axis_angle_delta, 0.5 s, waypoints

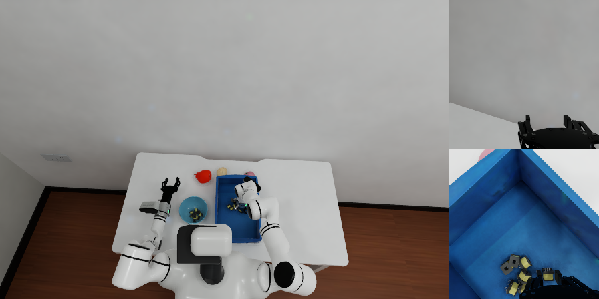R 387 -94 32, 8 0 -100, -60 -80 -5, 26. L 473 277 153, 100 -7 -6, -4 -93 36, 62. Camera -112 -36 1417, 53 4 -84, 8 -100 1

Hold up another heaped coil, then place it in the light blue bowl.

right position: 0.0 -0.1 -0.7; rotation: -0.19 -0.06 -0.98 0.4; gripper: 0.0
